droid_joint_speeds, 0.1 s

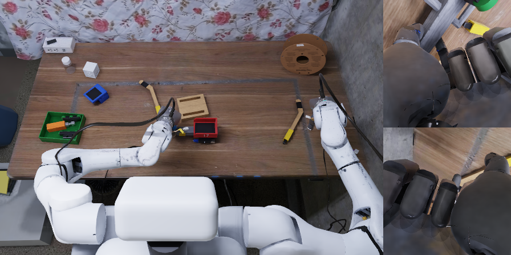R joints -77 -71 19 -117 -40 -16 59, 477 -503 173, -17 -28 -95, -90 44 3, 47, tips -59 -134 237, -55 -192 237, -23 -145 131, -4 -146 130, 13 -153 123. L joints 9 40 90 -118 66 57 -50, 497 54 54, -2 24 -97, 100 5 -1, 19, tips -57 158 216, -59 188 216, -29 158 121, -10 158 117, 5 162 110. Camera -166 -42 1252, 50 1 -87, 1 -100 0

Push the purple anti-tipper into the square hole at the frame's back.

[0.07, -0.03, -0.12, 0.08, -0.07, -0.10, 0.05, 0.46, 0.000, 0.000, 0.000, 0.000, 0.000, 0.000, 0.000, 0.000, 0.000, 0.000, 0.000, 0.000, 0.000, 0.000, 0.000, 0.00, 0.00, 0.00, 0.00, 0.00, 0.00, 0.00, 1.00, 0.000, 0.000, 0.000, 0.000, 0.000, 0.000, 0.000, 0.000, 0.000, 0.000, 0.000, 0.000, 0.000, 0.000, 0.000]
